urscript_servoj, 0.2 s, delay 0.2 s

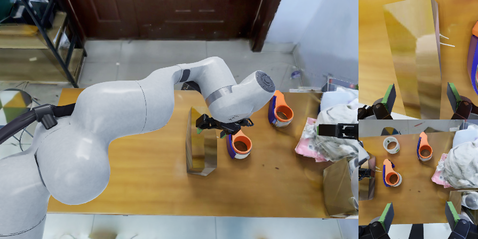R joints -1 -63 -10 -160 -5 125 -4, 347 -409 387, 47 2 -88, -2 -100 -3, 87. L joints -22 45 -39 -82 37 100 -64, 456 -117 124, 1 32 -95, -6 -95 -32, 88. Camera 69 -10 954, 47 1 -88, 2 -100 0
servoj([-0.0254, -1.0943, -0.1722, -2.7903, -0.0888, 2.1742, -0.0712]) # right
rq_move(2) # right
servoj([-0.3812, 0.7838, -0.6726, -1.4367, 0.6478, 1.7492, -1.1207]) # left
rq_move(0) # left

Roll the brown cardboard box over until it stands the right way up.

servoj([-0.0256, -1.0824, -0.1740, -2.7851, -0.0896, 2.1765, -0.0727]) # right
rq_move(0) # right
servoj([-0.3812, 0.7838, -0.6726, -1.4366, 0.6478, 1.7492, -1.1235]) # left
